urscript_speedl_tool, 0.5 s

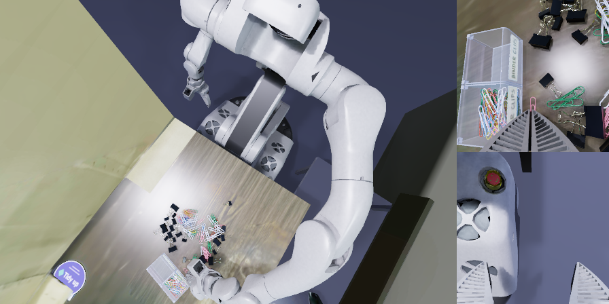R -164 1280 540, -5 100 -8, -84 0 55, 119. L -157 1031 -309, -52 85 -9, 66 46 60, 0. Base. Camera 1047, 0 98 18, 100 0 0

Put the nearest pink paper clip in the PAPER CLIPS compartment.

speedl(in_tool([0.000, 0.000, 0.000, 0.00, 0.00, 0.00]), a=5) # right
rq_move(2) # right
speedl(in_tool([0.003, 0.026, -0.014, 0.00, 0.00, 0.00]), a=5) # left
rq_move(255) # left
set_base([0.000, 0.000, 0.000])
